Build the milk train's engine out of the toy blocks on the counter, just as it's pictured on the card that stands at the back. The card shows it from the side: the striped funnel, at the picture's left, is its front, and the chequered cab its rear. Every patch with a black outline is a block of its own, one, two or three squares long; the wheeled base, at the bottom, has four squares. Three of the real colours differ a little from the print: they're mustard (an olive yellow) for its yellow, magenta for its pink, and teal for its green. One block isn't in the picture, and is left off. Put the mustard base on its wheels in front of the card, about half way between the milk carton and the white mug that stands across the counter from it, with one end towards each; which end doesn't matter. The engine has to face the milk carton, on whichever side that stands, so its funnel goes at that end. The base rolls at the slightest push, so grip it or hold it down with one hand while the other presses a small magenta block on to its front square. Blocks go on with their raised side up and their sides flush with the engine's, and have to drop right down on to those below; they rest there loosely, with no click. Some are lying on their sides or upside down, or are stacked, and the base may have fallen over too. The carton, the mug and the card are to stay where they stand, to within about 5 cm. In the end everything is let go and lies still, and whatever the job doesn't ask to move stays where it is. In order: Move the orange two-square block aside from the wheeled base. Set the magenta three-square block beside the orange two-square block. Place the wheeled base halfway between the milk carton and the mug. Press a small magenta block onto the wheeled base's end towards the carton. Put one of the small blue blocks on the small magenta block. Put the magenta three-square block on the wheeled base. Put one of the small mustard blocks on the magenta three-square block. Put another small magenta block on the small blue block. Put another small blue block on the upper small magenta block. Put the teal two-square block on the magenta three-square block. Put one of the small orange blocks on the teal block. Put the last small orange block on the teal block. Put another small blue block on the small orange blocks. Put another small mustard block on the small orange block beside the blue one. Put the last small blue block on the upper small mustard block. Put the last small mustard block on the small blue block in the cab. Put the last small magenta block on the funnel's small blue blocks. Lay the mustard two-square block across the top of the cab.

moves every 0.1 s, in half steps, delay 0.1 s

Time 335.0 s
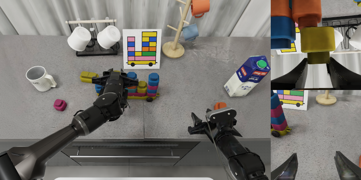C557 R562643320483545588598497521059 L483630357500543590400497502024

L514498518
L513498514
L517504506501504494490
L518508500502504492490
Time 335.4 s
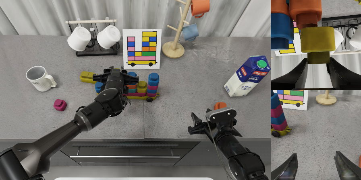C557 R562643320483545588598497521059 L483630360500544590400496501024

L518508500502504492490
L516506500501504494490
L515504499
L515504499
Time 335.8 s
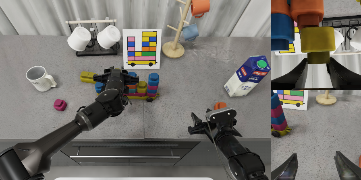C557 R562643320483545588598497521059 L483631360500543590400498501024

L515504499
L513504499
L511502498
L509502498
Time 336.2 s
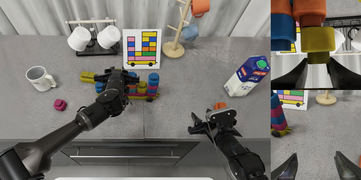C557 R562643320483545588598497521059 L484631360501543590400499502024

L507500498
L504500499
hold
hold
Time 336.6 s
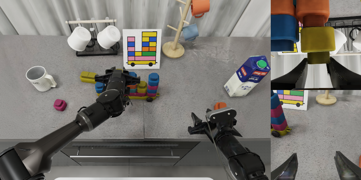C557 R562643320483545588598497521059 L485631360502543590400500502024

hold
L502500499502502500490
L503500497504504501490
hold
L500496498
L499492498
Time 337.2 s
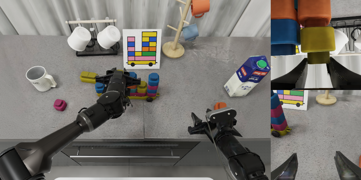C557 R562643320483545588598497521059 L486632360503542591400499504024

L497492497
L497492497
L497492497
L498494500
L498496500
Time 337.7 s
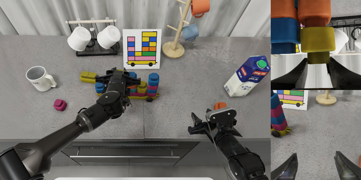C557 R562643320483545588598497521059 L485632360504542591400499504024

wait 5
L501506502
L503512503498500501490
L505518503
L507522504495500503490
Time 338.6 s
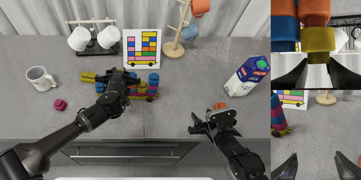C557 R562643320483545588598497521059 L485631360504541591400499504023

L505526503
L504530501498500501490
L504526501
L506520501
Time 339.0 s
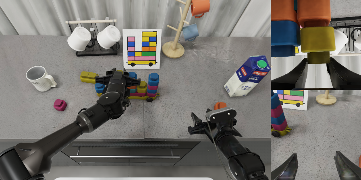C557 R562643320483545588598497521059 L485634360503542591400499504023

L506514501
L505512503
L503512503
L503514503
L503512503
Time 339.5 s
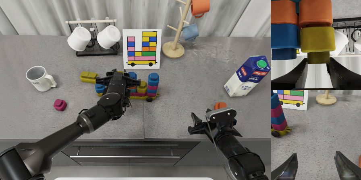C557 R562643320483545588598497521059 L486634360503542591400500504023

L502508500
L502504500
hold
hold
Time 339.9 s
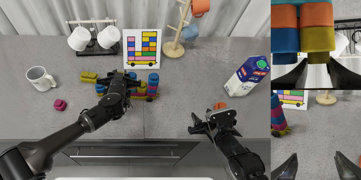C557 R562643320483545588598497521059 L486635360503542591400499504023

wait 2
L500500500500500500514
L498500500500500500514
L500492500500500500511
L500484500
L498464483
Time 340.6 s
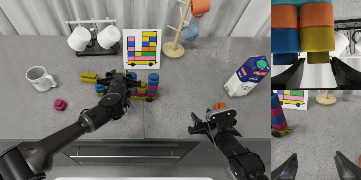C557 R562643320483545588598497521059 L486635360504542591400499505036

L497448468
L507462452493502486500
L516480444488504472500
L528506445482508463500
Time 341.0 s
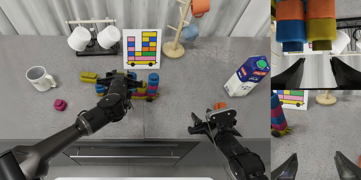C557 R562643320483545588598497521059 L488630354507544589400503506036

L538528445477510457500
L543534449474510453500
L548532448473510450500
L548526448473508448511
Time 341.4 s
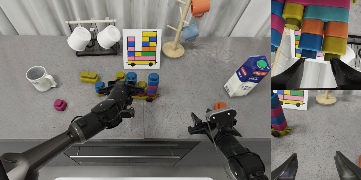C557 R562643320483545588598497521059 L493636346520553583403525507036

L550524448474508446511
L550518448474506444506
L550514448475506442500
L549506450475504442500
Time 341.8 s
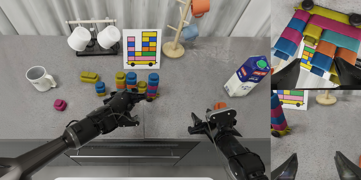C557 R562643320483545588598497521059 L498641338534557575412548503047

L551502453475502440500
L550496455473500440500
L549492458473500440500
L548486462474498438500
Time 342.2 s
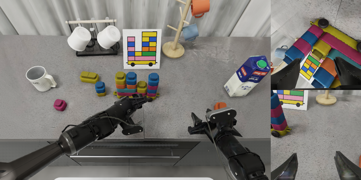C557 R562643320483545588598497521059 L503644332547557568426567495047

L545482466474496436500
L543476469474492436500
L541470475474490436500
L536466480477488435500
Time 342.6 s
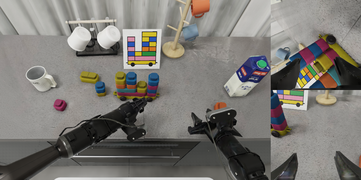C557 R562643320483545588598497521059 L507645327557553563444581482047

L535462484477488435500
L530458489477486435500
L527456492477484433500
L521452499477482433500
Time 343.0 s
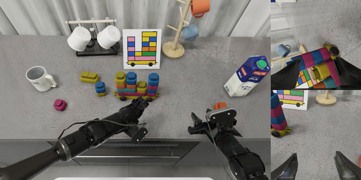C557 R562643320483545588598497521059 L510644324564547561466589468047

L516450504479480433500
L510448511479476433500
L503448515481474434500
L495448521483472436500
